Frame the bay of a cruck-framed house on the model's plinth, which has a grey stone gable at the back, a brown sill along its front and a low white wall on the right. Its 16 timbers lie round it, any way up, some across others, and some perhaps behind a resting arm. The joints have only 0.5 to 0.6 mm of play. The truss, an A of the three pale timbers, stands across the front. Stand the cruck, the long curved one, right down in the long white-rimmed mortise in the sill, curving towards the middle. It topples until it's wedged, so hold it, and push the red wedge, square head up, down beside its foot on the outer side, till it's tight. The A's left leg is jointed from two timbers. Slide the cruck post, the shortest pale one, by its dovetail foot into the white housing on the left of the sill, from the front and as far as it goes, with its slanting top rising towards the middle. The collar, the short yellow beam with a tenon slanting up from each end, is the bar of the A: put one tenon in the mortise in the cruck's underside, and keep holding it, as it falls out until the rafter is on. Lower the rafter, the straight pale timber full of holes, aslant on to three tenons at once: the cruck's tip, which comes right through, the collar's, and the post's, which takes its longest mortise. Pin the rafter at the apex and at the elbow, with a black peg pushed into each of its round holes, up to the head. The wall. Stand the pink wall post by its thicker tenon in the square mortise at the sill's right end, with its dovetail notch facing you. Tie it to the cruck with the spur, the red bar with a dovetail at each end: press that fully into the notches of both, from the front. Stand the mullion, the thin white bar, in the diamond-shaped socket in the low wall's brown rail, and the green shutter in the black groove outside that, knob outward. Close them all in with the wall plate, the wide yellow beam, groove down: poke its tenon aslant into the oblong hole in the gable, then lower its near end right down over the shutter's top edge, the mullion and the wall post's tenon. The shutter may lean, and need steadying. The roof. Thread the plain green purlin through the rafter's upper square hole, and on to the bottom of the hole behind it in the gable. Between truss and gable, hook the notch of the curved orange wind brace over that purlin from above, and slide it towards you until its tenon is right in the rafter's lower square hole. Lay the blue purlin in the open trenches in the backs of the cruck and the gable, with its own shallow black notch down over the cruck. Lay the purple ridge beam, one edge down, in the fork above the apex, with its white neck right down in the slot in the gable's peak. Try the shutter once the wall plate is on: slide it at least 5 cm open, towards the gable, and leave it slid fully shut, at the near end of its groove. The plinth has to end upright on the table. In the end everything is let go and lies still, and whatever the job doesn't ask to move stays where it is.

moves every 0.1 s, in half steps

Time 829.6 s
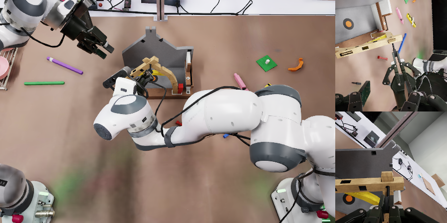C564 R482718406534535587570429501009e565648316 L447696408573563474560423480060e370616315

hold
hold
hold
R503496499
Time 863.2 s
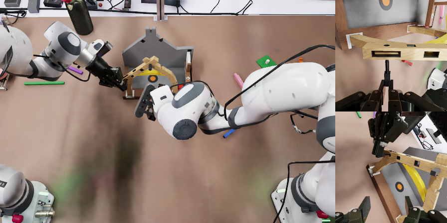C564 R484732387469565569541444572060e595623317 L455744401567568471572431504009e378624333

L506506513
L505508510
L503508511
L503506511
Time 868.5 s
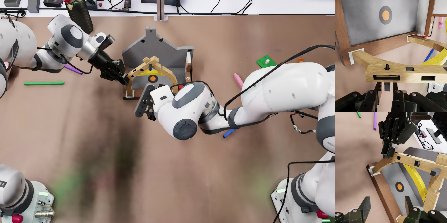C564 R484732387469565569541444572060e595623317 L456746410566569471572431502021e379628340

L499500483
L498498485
L496498488
L496496491
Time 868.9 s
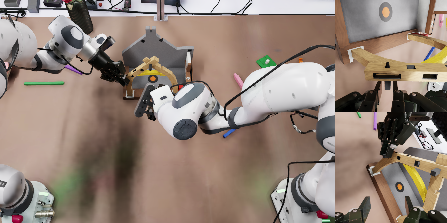C564 R484732387469565569541444572060e595623317 L456746409566568469572431503021e379629340

L490490496
L487484501
L479474508
L471464512
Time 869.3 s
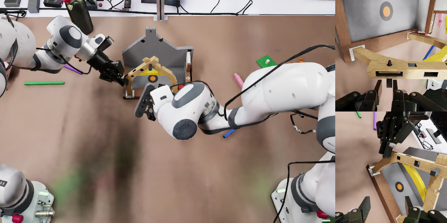C564 R484732387469565569541444572060e595623317 L455745409567567469572430503021e378628340

L461452518
L454446521
L463456517
L476470511
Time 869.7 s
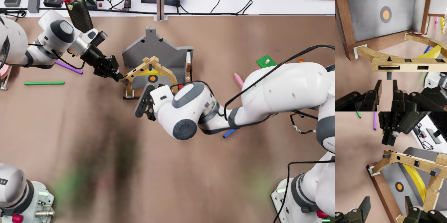C564 R484732387469565569541444572060e595623317 L450740411568566469570429503021e376627338

L489482507
L494490501501502506500
L494492501501502506500
L496492502501502506500
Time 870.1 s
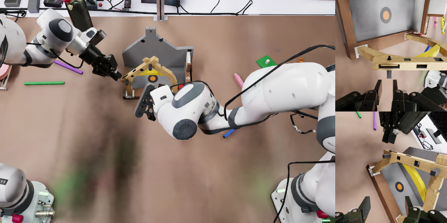C564 R484732387469565569541444572060e595623317 L449739412568567469571429502021e375626337

L498492503
L498492503
L499494502
hold
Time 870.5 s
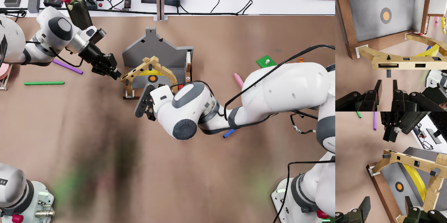C564 R484732387469565569541444572060e595623317 L448738412567568469572430502021e375626337

hold
hold
hold
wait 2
R506476501 L480486509
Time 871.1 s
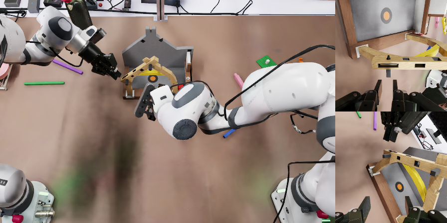C564 R484732387469565569541444572060e596623317 L448738412566568469572431502021e375626336

R512452503 L459468517
R526444507 L436452523502500501500
R543444510496504500500 L422442527503498502500
R556454512494506499500 L417442523505498503500
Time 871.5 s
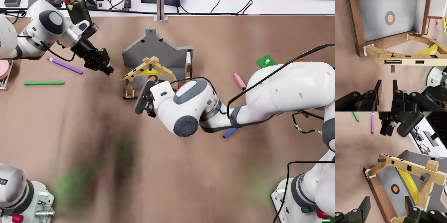C564 R485726389469564570541443571060e598622316 L440732415565569470573432501021e373625335

R579472514487510499478 L415446520507496507539
R593486514479514499478 L415452515508496510539
R603492513476518501479 L414456512510496514538
R581494506480512502495 L440468505506498509525
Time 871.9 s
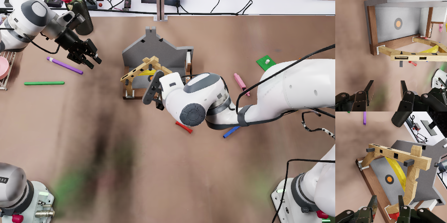C564 R495724393475569568545447571038e604619314 L426725419561574474577436500053e370622330

R584498506479514503500 L438470501508496510512
R588504506476516504500 L432474500510496511500
R600508511472518504500 L417472500510494514500
R580502508479514503500 L436478497508496510500
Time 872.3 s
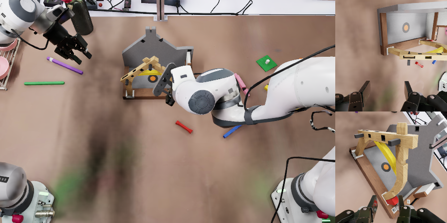C564 R506726396481576562551454572038e609617313 L416721421557579478581442499059e368620326

R583502507479514503500 L432476495509494513500
R586506507478516505500 L429476493510494514500
R596510509476518504500 L417476493511494516500
R577504506481512504500 L436480493510496511500
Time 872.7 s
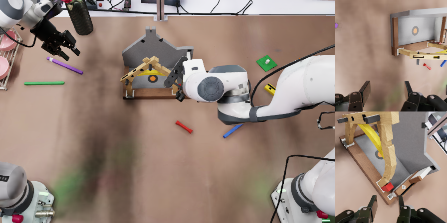C564 R517728399486582556557460572038e613616312 L405717421551584483585448498059e367618321

R578504507482514505500 L432480495510494514500
R583506507480516506500 L427482496511494516500
R592512511477518507500 L417482500512492519500
R573506508482512505500 L437486498510494514500
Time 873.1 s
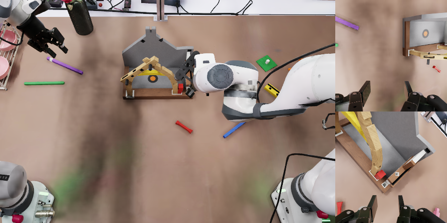C564 R529731402491587549563467570038e616616311 L394713422544589487590455499059e365616316

R575506509484514507500 L433488501512494515500
R577508508481516507500 L428490502514492516500
R588512510479518508500 L415488503513492520500
R571504507484514507500 L437492503512492515500
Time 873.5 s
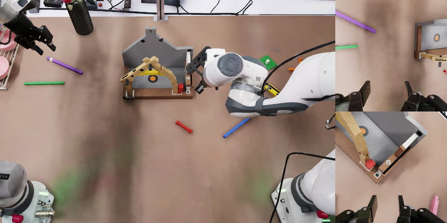C564 R539734405494591542568473568038e618615312 L383710422536593492593463500059e364615312

R575506509484514507500 L435494502512492515500
R577508508481516507500 L434500503511492516500
R590512511478518505500 L421504505512492519500
R573506508483514504500 L441506503510494514500
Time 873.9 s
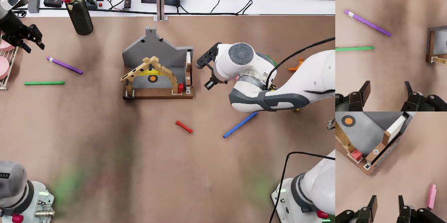C564 R550738408496594534574480565038e620615312 L372709423529596496596471502059e364615310

R575506509483516504500 L451514502510496511500
R576510507481518504500 L460524501508496510500
R586516509478520505500 L458532502508498510500
R568510508483514504500 L471528501507498507500
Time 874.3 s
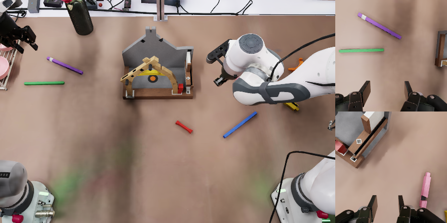C564 R561740411498597526579485560038e621615313 L365711423524597499597476504059e363615309

R569514510483516504500 L478538501505500503500
R571520511482518505500 L485548502
R580528515478520505500 L485560502
R563522516483514504500 L487552506
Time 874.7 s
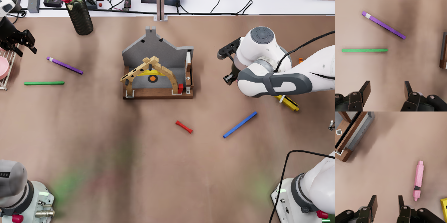C564 R572743412499598518583491555038e623615314 L363715423523597500597477506059e363615309

R563530521483516504500 L490542508504504500500
R562534525482518503500 L494528510504504500500
R571542530479520503500 L497518512506506499500
R554532531485516502500 L497516512506506499500
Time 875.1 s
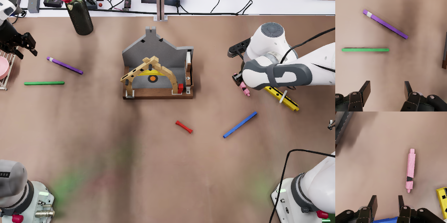C564 R582748413500600509587496549038e622616317 L362718422523597500597477506059e363615310

R554538534485514502500 L497516512506506499500
R554546534485514502500 L499514509506504499500
R559554534485514502500 L501512506
R546542531489512503500 L505506503
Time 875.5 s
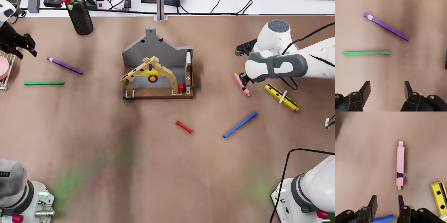C564 R591754416500600502590499544038e620618322 L361720423522598501598478503059e363615311

R534548528492508502500 L508500503
R521550523496506502500 L508496503
R515550521 L508496503
R514548523 L506496501
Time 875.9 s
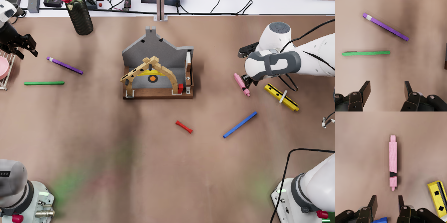C564 R595760417501600499591499542038e617620328 L362720424522597501597478503059e363615311

R509544522 L502498501
R505536522e492516535 L502498501
R501530522e496514533
R499526521
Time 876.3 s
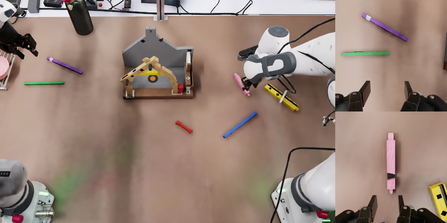C564 R596765417501600499591500542038e615622331 L362720424523597502597477503059e363615311

R502524520
R502526520
R500526519
R498520518
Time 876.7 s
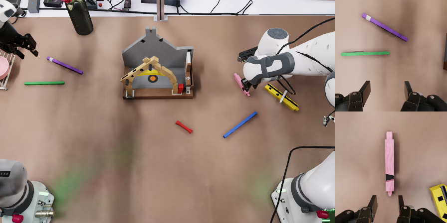C564 R596768417502600499591499542038e615622333 L362720424523597502597477503059e363615311

R498514518
R496510518501502506500
R497506519501502506500
R498506518501504506500
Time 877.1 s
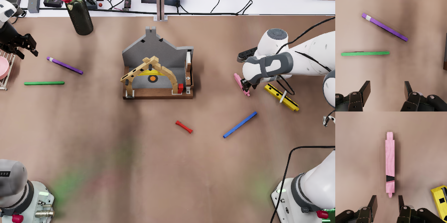C564 R596768418501600499591500542038e614623334 L362720424523597502597477503059e363615311

R499506516
R501506510
R498504503
hold
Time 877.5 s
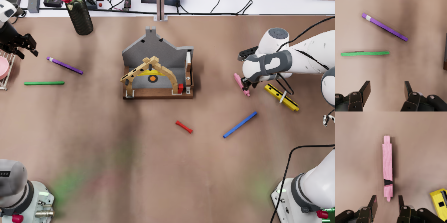C564 R596769420499600499591501540038e614624335 L362720424523597502597477503059e363615311

hold
hold
hold
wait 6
R501516498502500501513
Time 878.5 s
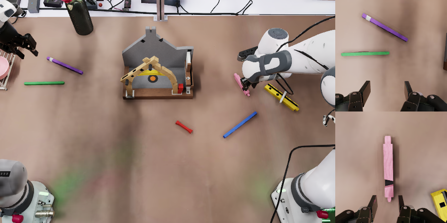C564 R596769420499600499591501540038e614624335 L362720424523597502597477503059e363615311

R500532500502500501513
R501536498501498498512
R503546495
R503546495
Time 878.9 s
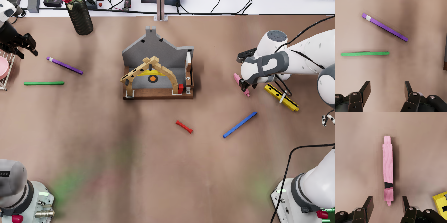C564 R596773420499600500591501540051e613625337 L362720424523597502597477503059e363615311

R502544497
R502534497
R503528499
R502526501
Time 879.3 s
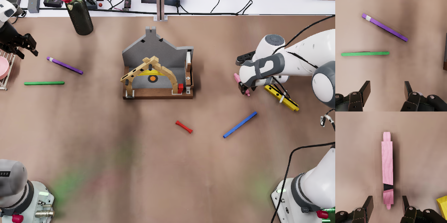C564 R596777420500600500591500541051e611627340 L362720424523597502597477503059e363615311

R502522501
R502522501
R502524501
R502524501
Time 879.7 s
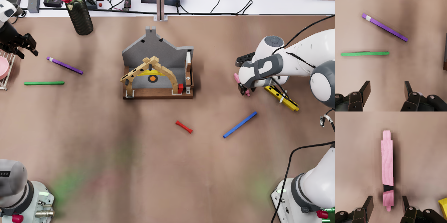C564 R596779419500600500591500541051e611628341 L362720424523597502597477503059e363615311

R502524501
R501520503
R501516503
R502512504
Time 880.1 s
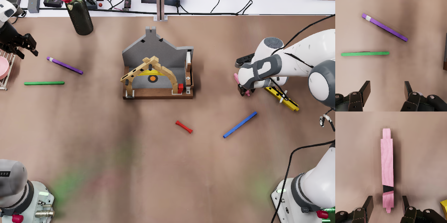C564 R596780419500600500591500541051e610628342 L362720424523597502597477503059e363615311

R502510504
R501510506
R500508504
R500508504
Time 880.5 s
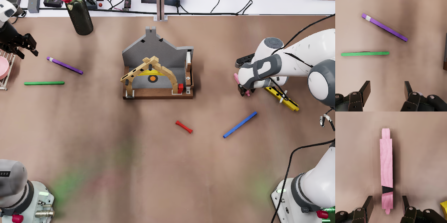C564 R596781420500600500591500541051e610629342 L362720424523597502597477503059e363615311

R499504502
hold
hold
hold
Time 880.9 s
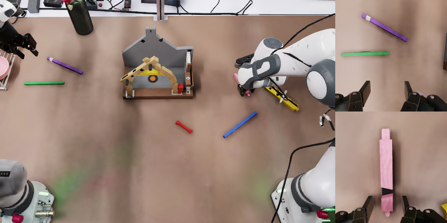C564 R596782420500600500591500541051e610629343 L362720424523597502597477503059e363615311

R500498500500502500460
R501498498500502500460
R501498498500500500460
R501498498500500500466
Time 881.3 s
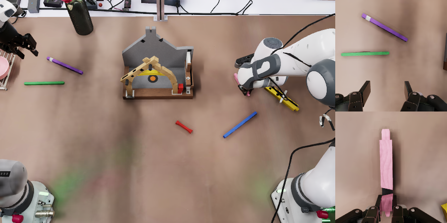C564 R596782420500600500591500541018e610629343 L362720424523597502597477503059e363615311

R501498498500500500482
R501498498500500500482
R501498498500500500482
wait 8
R501482498 L504476493501510494500
R501466498 L509454489505518489500
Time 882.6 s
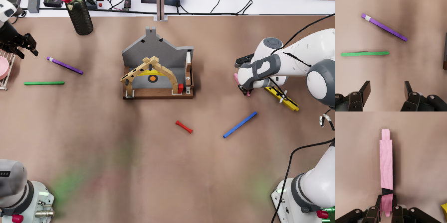C564 R596781420500600500591500541018e610629343 L362719424524597502597476502059e363615310

R501450498 L527436477507530481500
R500438496 L542428467512536474500
R501436491500492493490 L562442461512538474500
R502438489501484484490 L578460459513538475500
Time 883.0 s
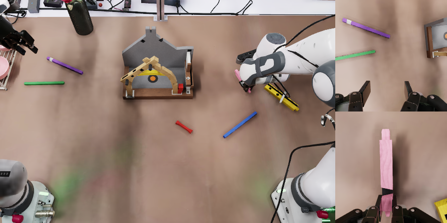C564 R596775422500600501590500543018e612627339 L369709420535594501593465484059e363614305

R501448487502482478490 L578478462511534479500
R496456483504480474490 L586496464510530480500
R496460483504480472490 L590506469509528482500
R497460482504480472490 L595510472509528482500
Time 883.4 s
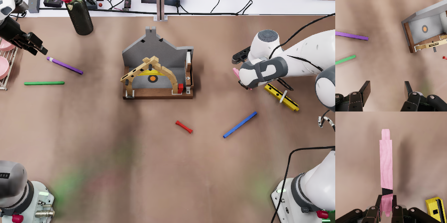C564 R595770421510599504584490553018e611625335 L382706416545589499585457468059e363614302

R501466484502486478490 L573510477507522485500
R500464488505484477490 L573512485507520485500
R501462491506482475490 L576514491507520485500
R501458491506480471490 L588518496510522485500
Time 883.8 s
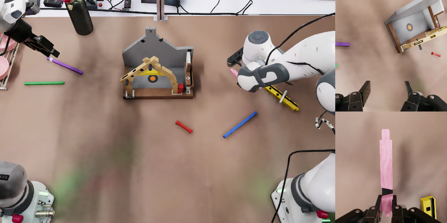C564 R594766420519598507577481561018e610623333 L394706414551586497577452458059e364614302

R498462492506486475490 L572520498507518488500
R495462492506486475490 L573528508506518490500
R493460496509484475490 L575534519507518488500
R491458499508480472490 L585538530509520486500
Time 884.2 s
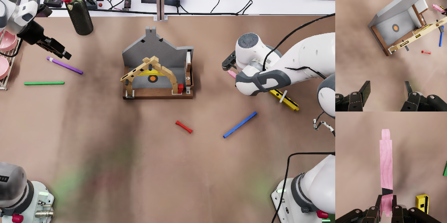C564 R592763419528595510568473568018e609623330 L406707413557582494569449449059e365614303

R493462500508484476490 L570538532506516490500
R490460501509484475490 L572538540506516490500
R489460503512484474490 L575536547507518488500
R487456501512480470490 L583538552509520486500
